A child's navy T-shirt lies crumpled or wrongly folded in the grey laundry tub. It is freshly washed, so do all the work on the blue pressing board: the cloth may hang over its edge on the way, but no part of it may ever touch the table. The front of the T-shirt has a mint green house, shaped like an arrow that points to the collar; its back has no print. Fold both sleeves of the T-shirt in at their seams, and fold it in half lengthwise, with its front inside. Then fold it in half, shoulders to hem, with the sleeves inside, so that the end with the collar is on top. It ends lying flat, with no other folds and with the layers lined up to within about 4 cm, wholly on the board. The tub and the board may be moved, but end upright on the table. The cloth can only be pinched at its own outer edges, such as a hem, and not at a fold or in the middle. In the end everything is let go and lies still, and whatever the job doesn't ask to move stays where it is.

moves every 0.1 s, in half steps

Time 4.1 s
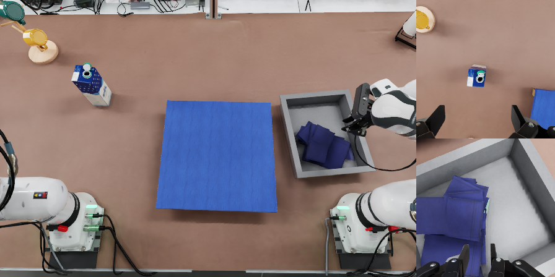C568 R620728354472595512533498594032e638592254 L379632410502600503600498507089e369590295

R440590510506528532500e447468654
R456596506504522520500e461474664
R470596502500516510500e469482664
R474588504496510502500e471490658
R480562510494504498500
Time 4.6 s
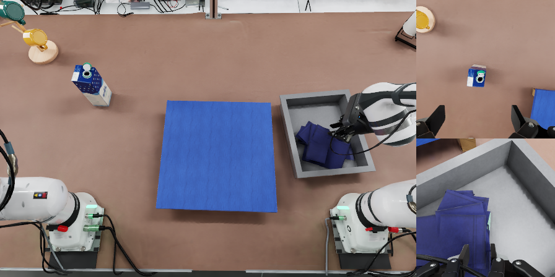C568 R613740353462590519542498591032e633589272 L379632410502600503600498507089e369590295

R484536514494502498500
R488518516
R490508512
R492504508
R492504504
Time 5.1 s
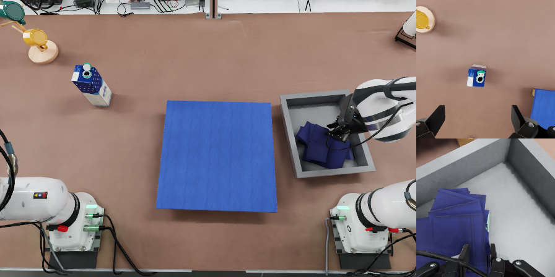C568 R613743355463591518542500591032e631589280 L379632410502600503600498507089e369590295

R492506504500502502484
R494506502500502500484
R496506502498500500469
R500504500498500500483
R500504500498500500485
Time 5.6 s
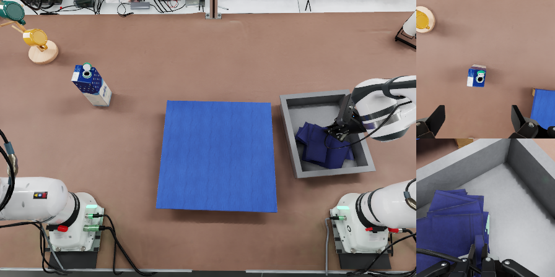C568 R612744355462591518543500590012e630589281 L379632410502600503600498507089e369590295

R500502500500500500489
R500500500500500500489
R500498500500500500489
hold
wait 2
R500468500 L506510488
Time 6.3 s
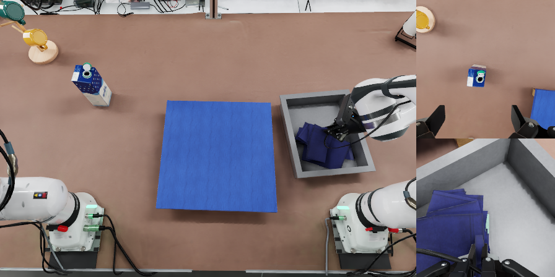C568 R612744355463591517543500590012e630589280 L379632410502600503600498507089e369590294

R500440500 L512518478
R500406500500504498490 L518528466500500500495
R498378496500508500490 L524532458502500500495
R498358486494518490490 L528530450502500500493
R506350476488526478490 L530530444
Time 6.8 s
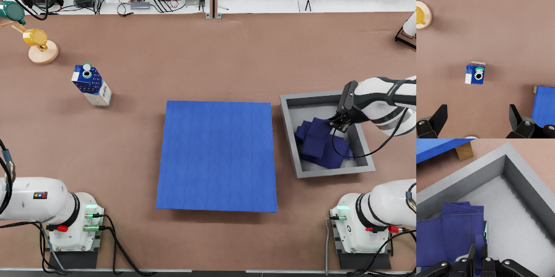C568 R609730359466593513544504590012e629590265 L381637407501600501600499505083e369590291

R514344472478538458490e398570285 L530528444
R518342472470548446490 L530530444
R522340478466552442490 L528530446
R526340484464554442490 L528530446
R528340490468550452490 L528530448504498498494
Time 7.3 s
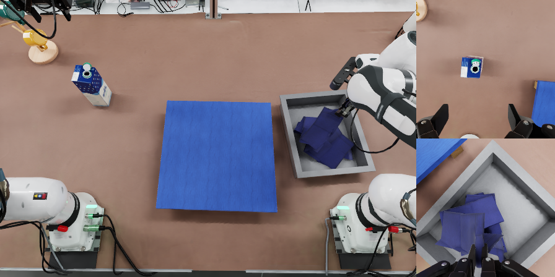C568 R607702355496600499566504575012e614599242 L385643399500600500600500505081e370589283

R528340494470548462490 L530530448504498496494
R528338496476544474490 L530530448504498496492
R526336496480542480490 L530530448
R524336496482538484490 L528530448504498498495
R522336496482536486490e506478548 L528530448
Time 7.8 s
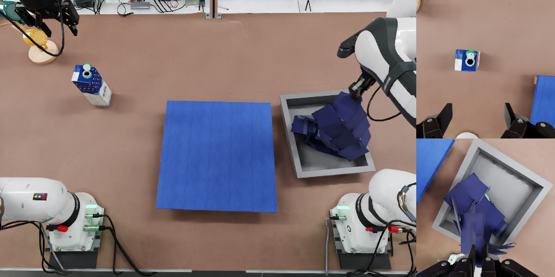C568 R607676354507599487580502560012e608599244 L389648393501600500600499504073e370589276

R520336496482536488490e516472558 L530530450
R520336498482538490490 L530530450
R522336498482538492490 L530530450504498496495
R524334500482538490490 L528528450
R524332500482538490490 L528528450504498496493
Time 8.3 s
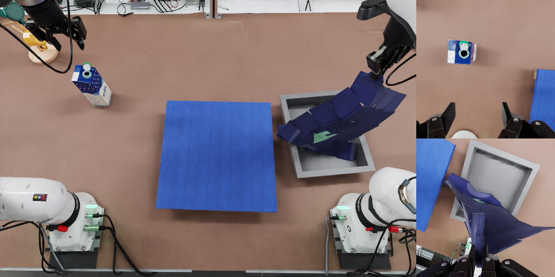C568 R605644352507597478590503543012e610595253 L393655385500600499600500503066e370589269

R524330500482536490490 L528528450506498498500
R520330502482536490490 L528528450506498498500
R518330502482536490490 L530528448506498498500
R504336500482536490490 L530530446504498496496
R492342496484536492490 L530532444504498496500
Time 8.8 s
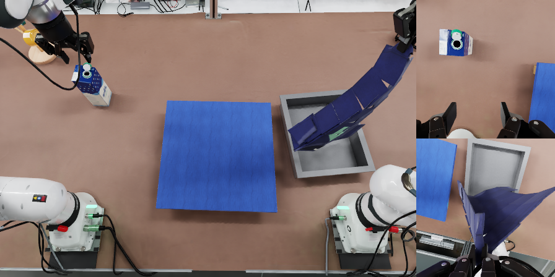C568 R603616351504595469597504525012e615591269 L397661378500600499600500502061e370590262

R466362490484532496490 L530534444504498496493
R444380484486528500490 L532536442506498498500
R420410477488524506490 L532534444506498498495
R406432471488520510490 L530534444506496498500
R400452465490516510490 L528530448506496496495
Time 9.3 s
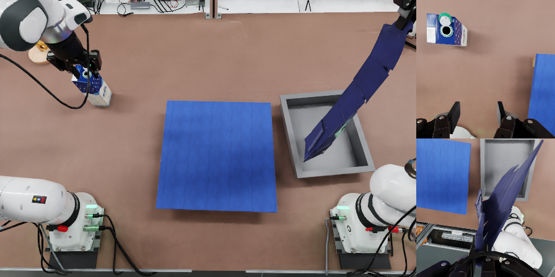C568 R588599348496593464599509513012e621590285 L402668370500600499600500502054e370592256

R396466461490514510490 L526528450506496496500
R392474457490514508490 L526528452506498496495
R390480461492514508490 L526528452504498498500
R388482465494514508490 L526528452
R386484469494514510490 L526528454506498498500
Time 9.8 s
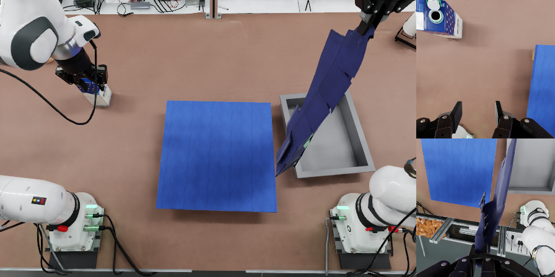C568 R565595341487591461598517509012e620590288 L406674362500600499600500501049e369594251

R386484471492514510490 L526528454506498496495
R386486473492512512490 L526528454506498496495
R388490479492512512490 L524526452506496496494
R388494485492510512490 L524526452506496496500
R390498491492510512490 L524526452506498496500
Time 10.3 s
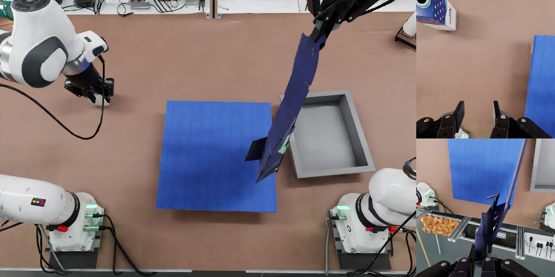C568 R542593335478590461596526505012e618591289 L410680355500600498600500501043e368595246

R390504493490508512490 L524526454506498498500
R390508499492506512490 L524526454506498498495
R392512503492506512490 L526528454506498498495
R394518509494506510490 L526528454506498496493
R394520511494506510490 L524528454506496496500
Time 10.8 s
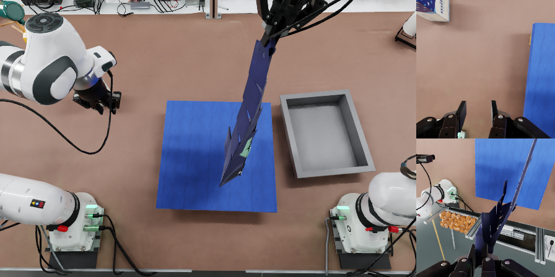C568 R519594334467585459593538504012e617592295 L414686348500600498600500500037e367597242

R394522511496506508490 L524526454506496496500
R392522511496506508490 L522526456506496496500
R426514511496506504490 L516516468506498496500
R462506510496506502490 L510508478506498496500
R492498514498506498490e490508514 L506500488506496496500
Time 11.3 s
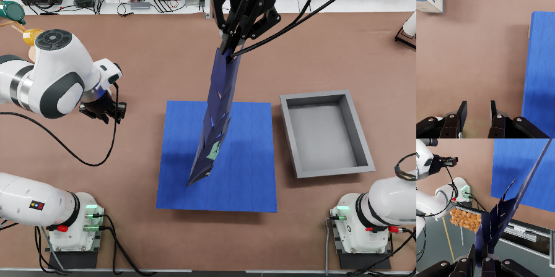C568 R503597333462582457590543504012e614595303 L416690343500600498600500499035e365599239

R506496518502508496490 L506496492506496496500
R508496514502508496490 L506496492506496496500
R510498508502506496490 L506496492506496496500
R510500506500504494490 L504496492506498498500
R510502504500504494490 L500496494
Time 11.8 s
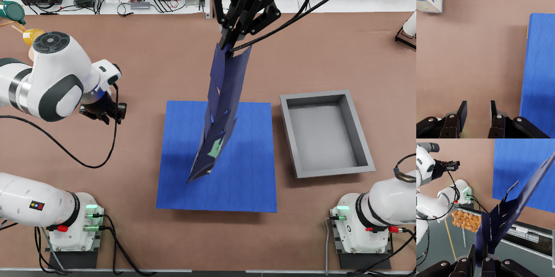C568 R503596335461582458590544501012e614596303 L417690342501600500600499501035e365600237

R510502502 L500498496
R506504502
R504504502
R502504502
hold
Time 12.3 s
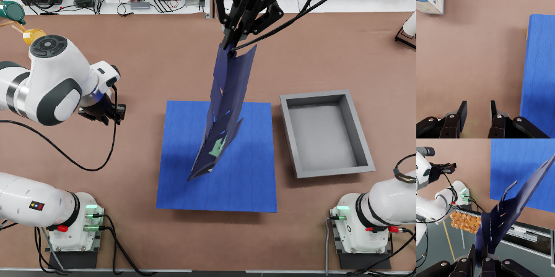C568 R504597335462583458591542501012e613596303 L417690342501600502600499501035e364601235

hold
hold
hold
hold
hold
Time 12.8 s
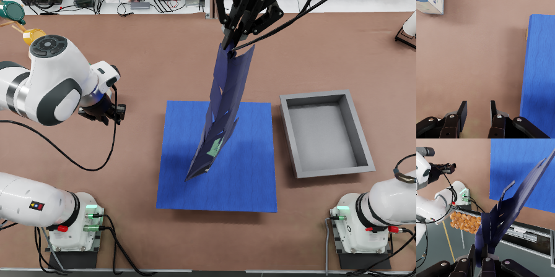C568 R504597335462583459591542501012e613596303 L417690342501600502600499501035e364601235

hold
hold
hold
hold
R466506500500500506490 L508508492498502500495
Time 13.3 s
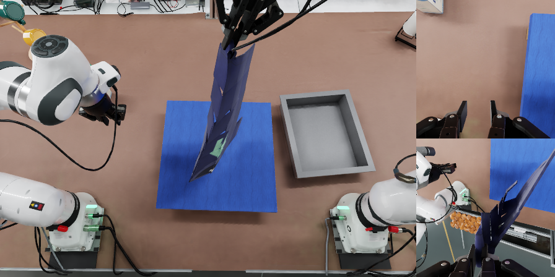C568 R504597335462583459591542501012e613596304 L417690342501600501600499501035e364601236

R432512501500500510490 L516516482500502500495
R420536501500500510490 L524518476502510500495
R422558499498500508490 L528520476504518498500
R452578500498500502490 L526518482506526498500
R478592504500502496490 L524514488506532498500
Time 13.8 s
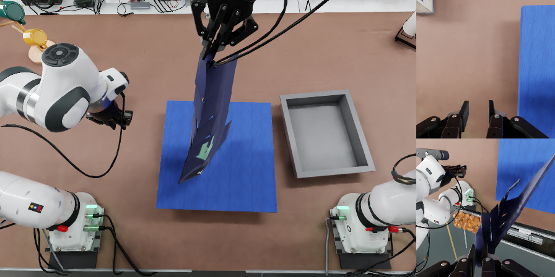C568 R493604334461582457590543501012e611597305 L422693339501600502600499493031e363601236

R504596506504500496490 L528512492506544496500
R520598506506502496490 L530510496508552496500
R542596506510504496490 L542512498510566496500
R558596506512506494490 L548512498512578496500
R572594505516508494490 L556514496514588496500
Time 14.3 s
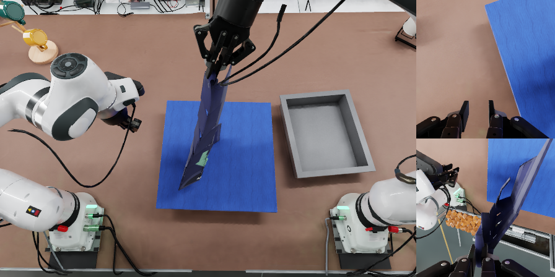C568 R497619334466582455592540503012e614594299 L431694338505600507591498459031e359600239

R578596507518510494490 L560516496516596498500
R584596511520512494490 L562516498516600498500
R586596513520514496490 L560514500518600498500
R588594513520514496490 L558514504518602498505
R588592515520514498490 L558514506520602498505
